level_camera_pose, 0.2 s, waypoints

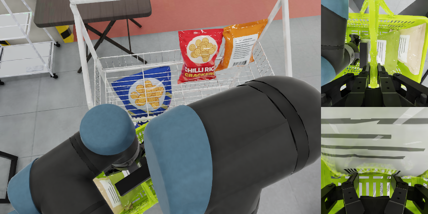R -18 872 149, -12 99 -7, -51 0 86, 58. L -79 576 101, -1 100 0, -83 -1 -55, 11. Camera 1651, 0 91 42, 100 -1 0
R496718287488599493449500586058 L480644275499600500417499445011

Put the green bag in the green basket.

R495718287485598491449500586058 L480644275499600500416499445000
